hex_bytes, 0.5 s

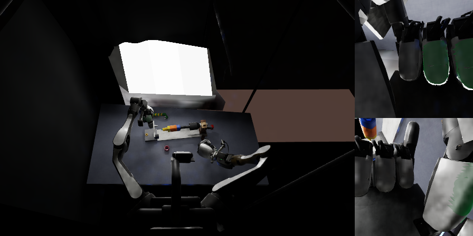R 216 1214 562, 8 87 49, 96 7 -28, 40, tips 29 107 71, 32 40 76, 19 75 5, 35 73 -7, 50 72 -24. L -164 1153 675, 68 54 -49, -12 74 66, 18, tips 39 -99 65, 37 -55 68, 19 -76 8, 34 -74 -5, 46 -74 -24. Camera 1294, 1 84 54, 100 -1 0

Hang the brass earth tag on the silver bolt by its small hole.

7897CC8C77F18C27179AE8008008008008008008008008008008008008008008007FD7FB7FC800800800FFF800800800800800800800800800800800800800800800
